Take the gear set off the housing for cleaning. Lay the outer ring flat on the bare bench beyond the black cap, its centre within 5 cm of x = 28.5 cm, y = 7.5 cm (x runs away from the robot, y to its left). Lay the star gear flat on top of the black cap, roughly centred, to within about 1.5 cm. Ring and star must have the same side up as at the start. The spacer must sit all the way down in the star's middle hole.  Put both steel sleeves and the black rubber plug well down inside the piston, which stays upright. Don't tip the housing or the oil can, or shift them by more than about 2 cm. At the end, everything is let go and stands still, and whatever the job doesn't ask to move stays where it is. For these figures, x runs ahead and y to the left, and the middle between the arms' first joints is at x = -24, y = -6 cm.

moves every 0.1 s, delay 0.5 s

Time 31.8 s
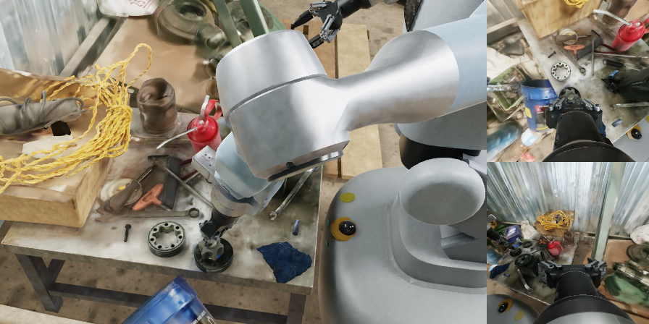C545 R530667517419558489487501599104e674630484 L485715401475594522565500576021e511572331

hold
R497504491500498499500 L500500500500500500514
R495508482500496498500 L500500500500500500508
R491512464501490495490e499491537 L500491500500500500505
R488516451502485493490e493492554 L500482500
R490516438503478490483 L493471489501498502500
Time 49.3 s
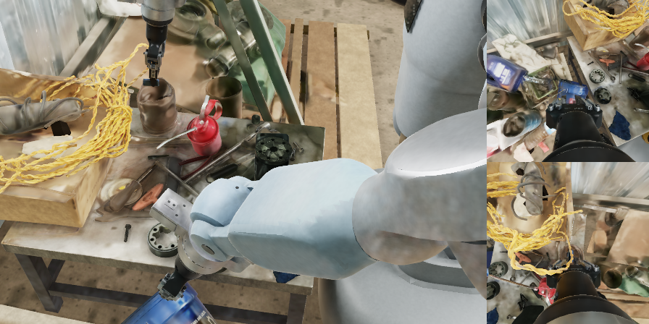C545 R445693506483599501505500600016e527560517 L469693360463591520548500588029e545565298

R496511498
R497502498
R495497499
R496497498
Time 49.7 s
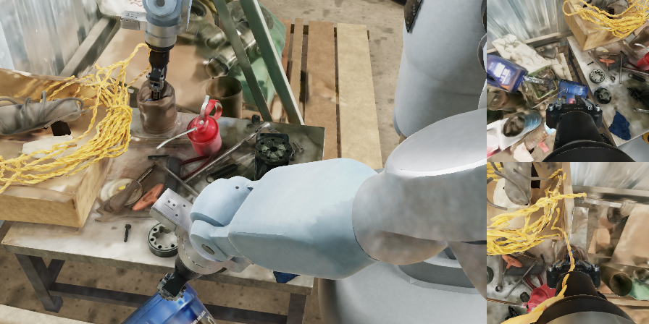C545 R445709507483598501506500600016e525573517 L469693360463591520548500588029e545565298

R497498498
R497498498
R497498498
R498498499
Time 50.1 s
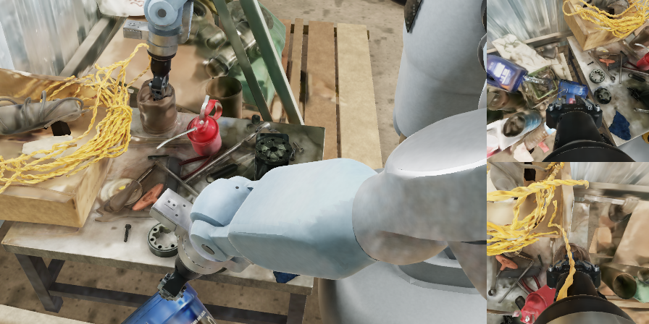C545 R445713507483599501507500600016e524577516 L469693360463591520548500588029e545565298

hold
hold
hold
hold
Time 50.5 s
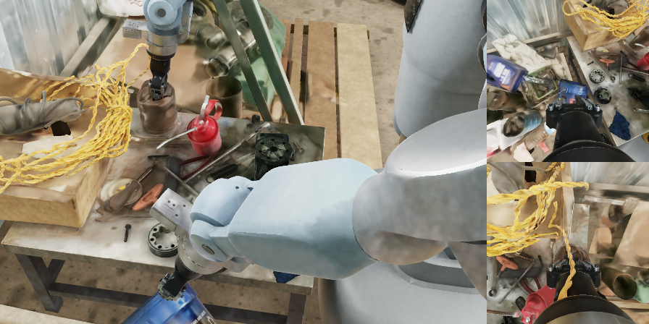C545 R444713507482598501507500600016e524577516 L469693360463591520548500588029e545565298

R500500500500500500514
R500500500500500500508
R500500500500500500506
hold
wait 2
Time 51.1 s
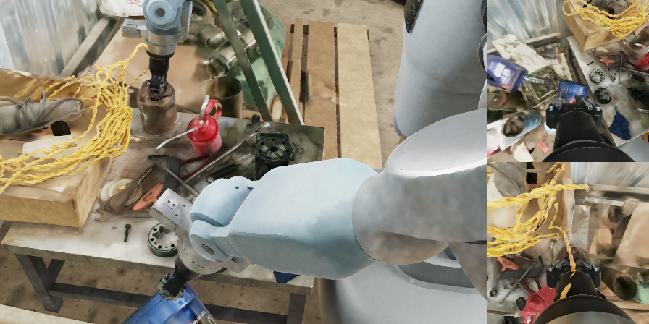C545 R444713507482598501506500600016e524577516 L469693360463591520548500588029e545565298

R500490500
R500479500
R499459501
R500446501
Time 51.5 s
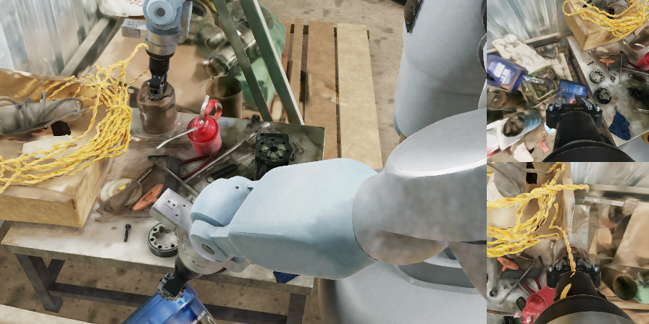C545 R444713507482598501506500600023e524576516 L469693360463591520548500588029e545565298

R517448501500501501500e523460527
R537457502500503501500e532462536
R560477499499505499505
R567488497499506499505
R574501500499507499507
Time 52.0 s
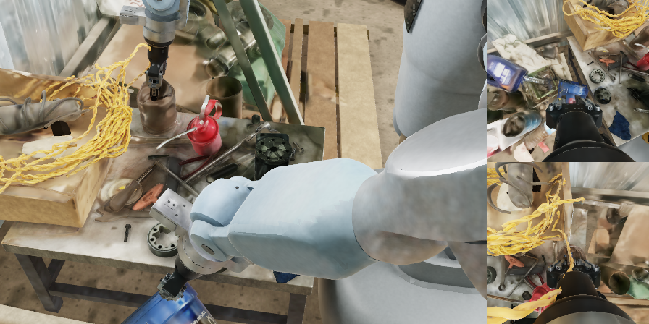C545 R444701507482598501506500600023e527568519 L469693360463591520548500588029e545565298

R574505501499508499505e546505544
R574513500500508499507e546518544
R570518497499509500505
R568529496499508499507
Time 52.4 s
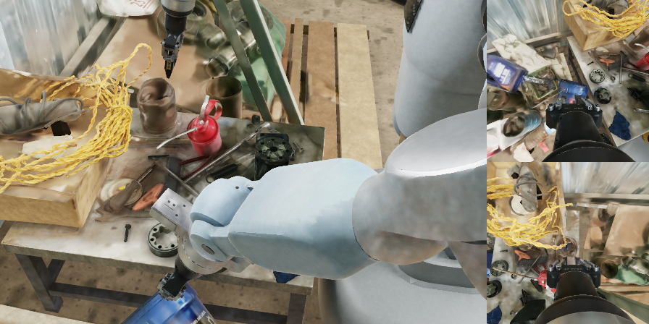C545 R459685509480598503514500599025e540554532 L469693360463591520548500588029e545565298

R563537500499508499505e527530522
R550547501499507498505e514538516
R537554499499506498500
R519542499500503499500
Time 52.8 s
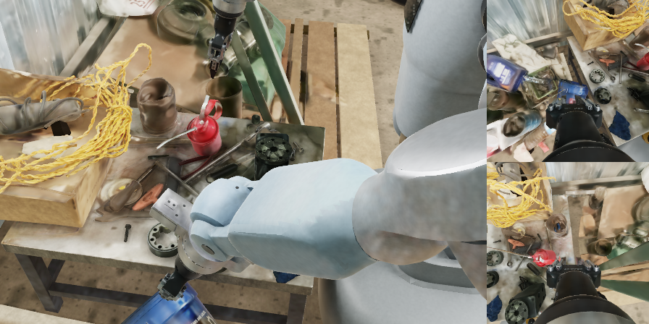C545 R487688511479598506527500596033e557556547 L469693360463591520548500588029e545565298

R511531501501502499500
R502515502e498514500
R502506501e503508502
R500502502
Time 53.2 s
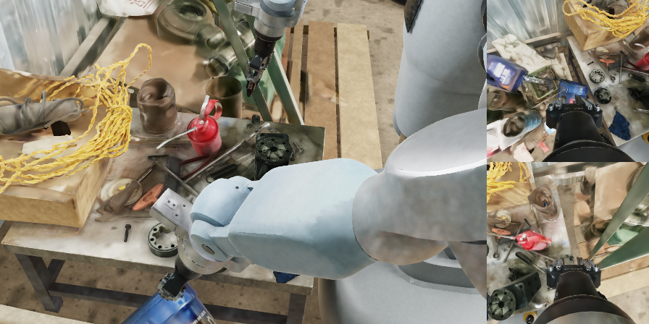C545 R508703511480598507537501593039e565566555 L469693360463591520548500588029e545565298

R501501502
R502501501
R502501501
R502501501
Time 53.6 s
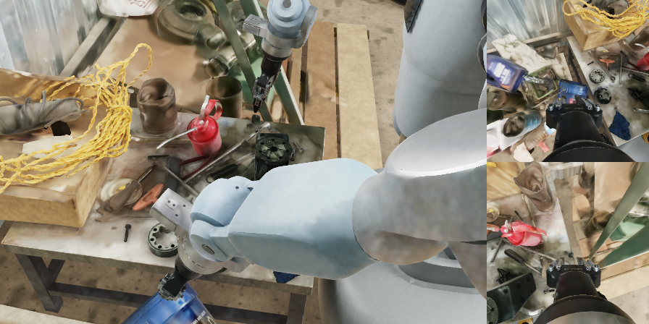C545 R511713511480598508540501592040e562573554 L469693360463591520548500588029e545565298

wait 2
R498508502
R495516503
R495524502
R496528502
R499521501e495516497
R498512501e500511500
R498505500499500500469
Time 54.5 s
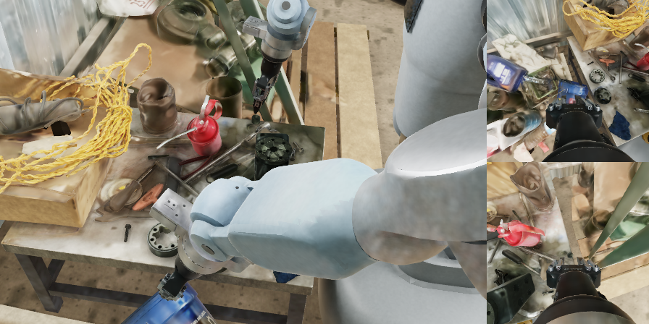C545 R511716512481598508540500592040e561575554 L469693360463591520548500588029e545565298

R499502500500500500469
R498500500500500500478
R499500499500500500487
R498499499500500500487
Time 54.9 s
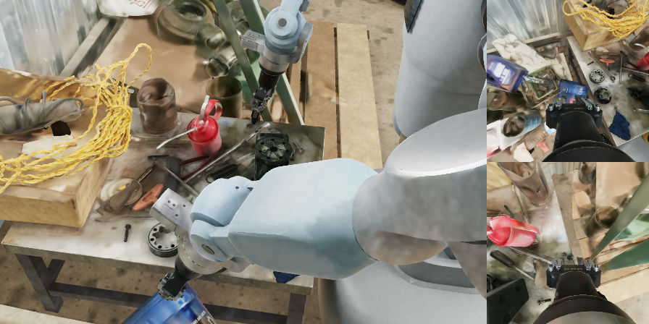C545 R511725512480598508540500592040e558580552 L469693360463591520548500588029e545565298

R499499499500500500487
hold
hold
hold
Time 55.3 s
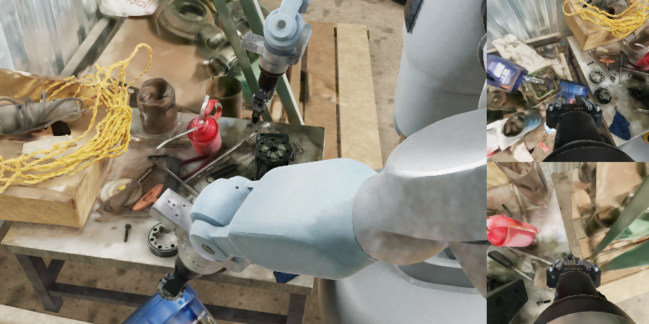C545 R511726513481598508540500592023e558581552 L469693360463591520548500588029e545565298

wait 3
R500491500
R500482500
R495465500
R492453499
R474449496e519485509
R463451495e510491504
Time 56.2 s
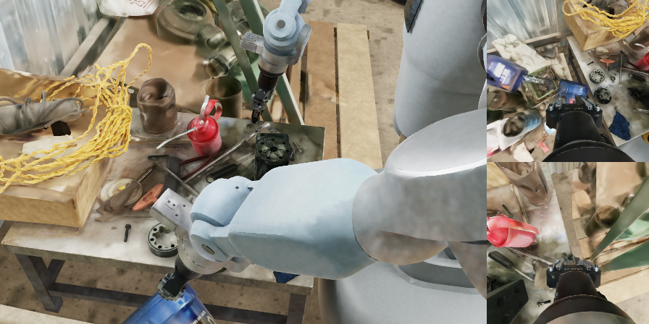C545 R510725512481598508540500592023e558580552 L469693360463591520548500588029e545565298

R451457496
R444463498
R440469498
R439473500e479509488
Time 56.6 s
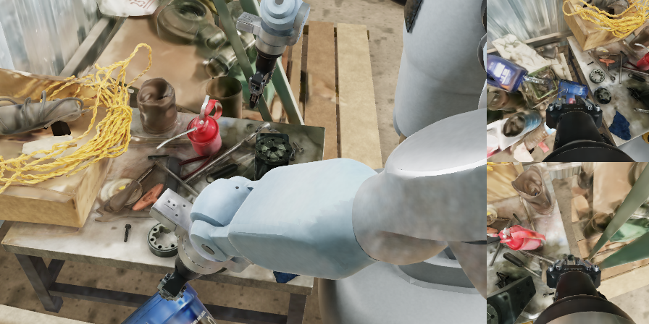C545 R508710512482598509540499592023e562573554 L469693360463591520548500588029e545565298

R438478500e478517487
R438485498
R436491498
R435496501e467521472
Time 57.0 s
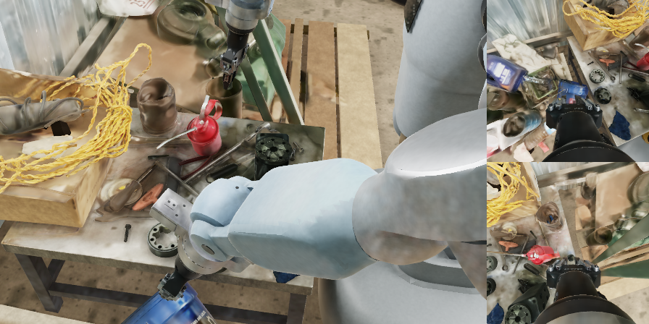C545 R489694510482598507539500592023e559570552 L469693360463591520548500588029e545565298

R448517502e473534474
R462538503
R484546504
R496542505
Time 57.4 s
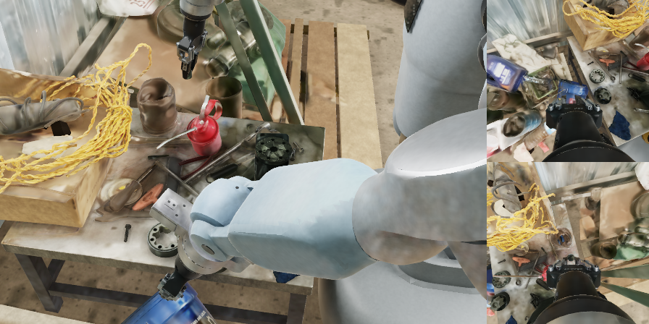C545 R464685508481598508539500592023e548574544 L469693360463591520548500588029e545565298

R501537505e500527495
R502534502e501526495
R502528500
R501524501
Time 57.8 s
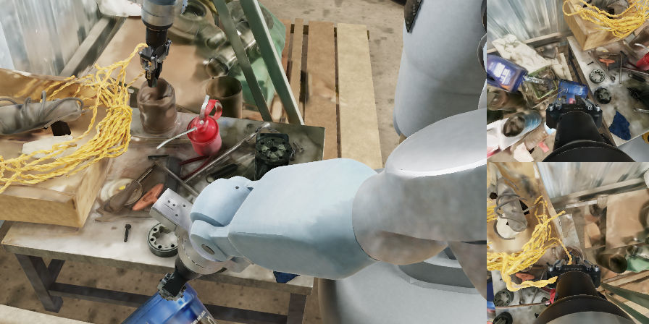C545 R444693506480598508539501592023e536584533 L469693360463591520548500588029e545565298

R501513502
R502506502
R500501502
hold
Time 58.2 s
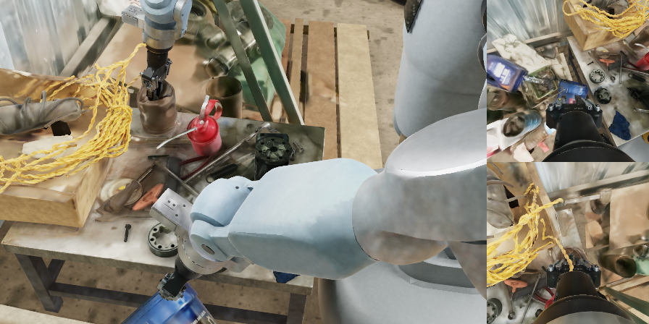C545 R444707507481598508540500592023e534593530 L469693360463591520548500588029e545565298

hold
hold
hold
hold
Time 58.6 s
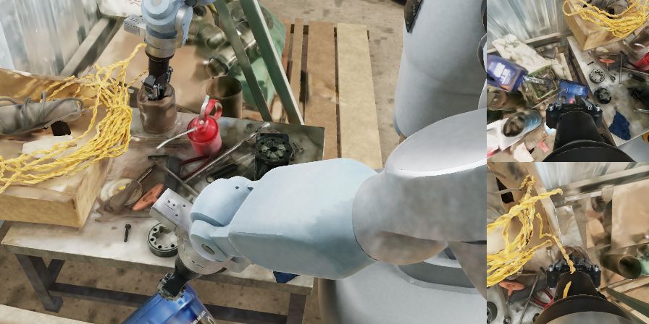C545 R444711507481598508540500592023e534596528 L469693360463591520548500588029e545565298

hold
R501501500500500500514
R501501500500500500507
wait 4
R500490500
R500480500
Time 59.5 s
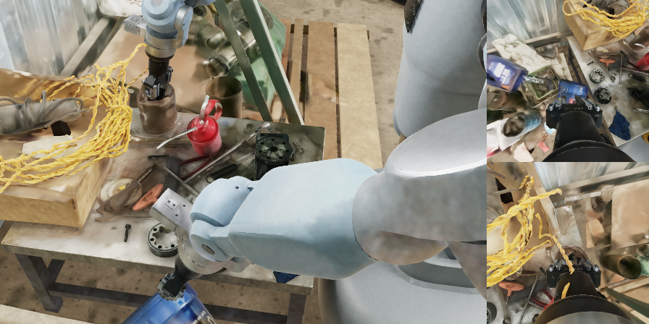C545 R444712508481598508540500592030e534596528 L469693360463591520548500588029e545565298

R497460500
R497446498
R509442497500499503500
R524445496501499505500e531484535
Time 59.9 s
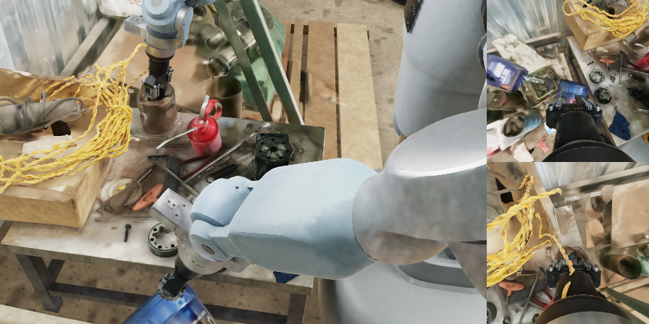C545 R444711508481598508540500592030e534595529 L469693360463591520548500588029e545565298

R540460494502499506500e540494538
R547472488501498507500
R540483489501497503500
R526485491501498502500
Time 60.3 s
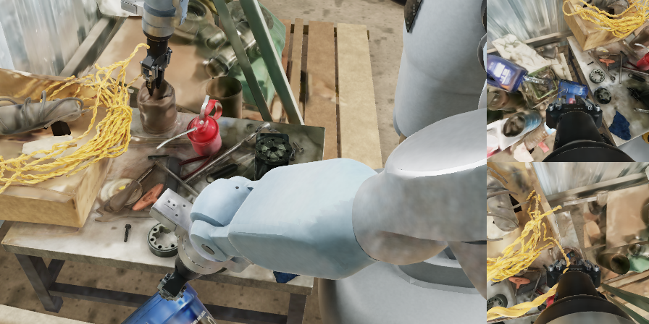C545 R445695509481598509541500591030e538589534 L469693360463591520548500588029e545565298

R511491495
R504496498
R499498500
R499498501
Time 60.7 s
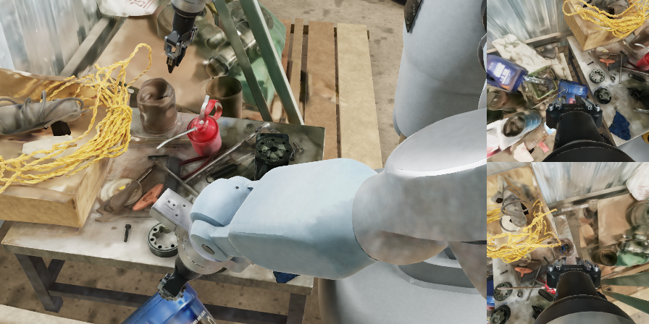C545 R460681509473596512541500591030e552584548 L469693360463591520548500588029e545565298

R499498501
R499498501
hold
hold
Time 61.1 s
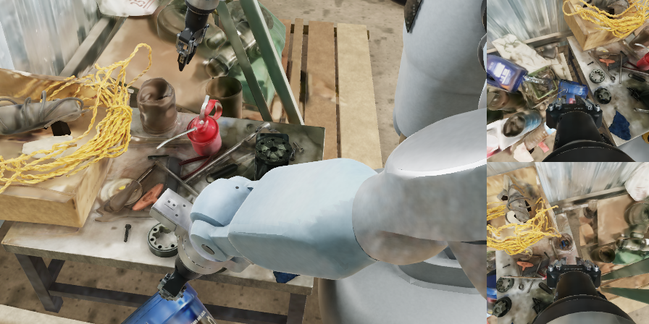C545 R465678507472595512540500592030e555583550 L469693360463591520548500588029e545565298

hold
hold
hold
hold
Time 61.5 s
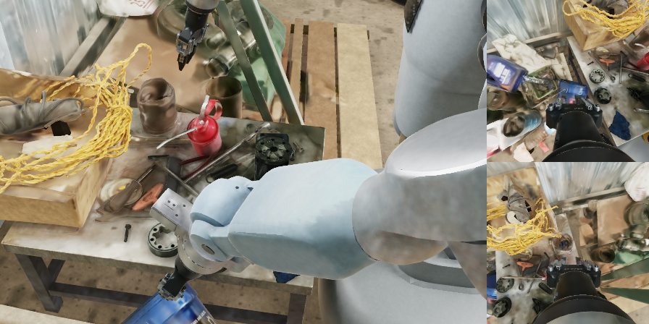C545 R465678507471595512540500592030e555583550 L469693360463591520548500588029e545565298

hold
hold
hold
hold
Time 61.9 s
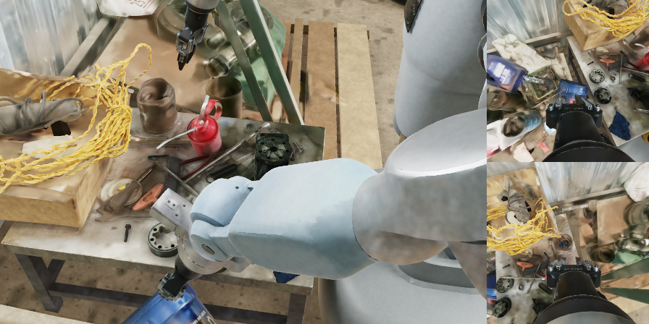C545 R465678507471595512540500592030e555583550 L469693360463591520548500588029e545565298

hold
hold
hold
hold
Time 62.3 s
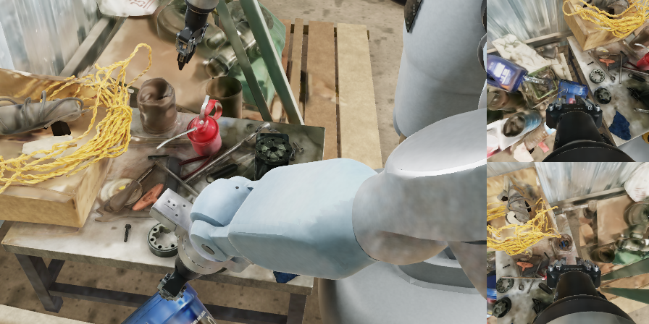C545 R465678507471595512540500592030e555583550 L469693360463591520548500588029e545565298

done
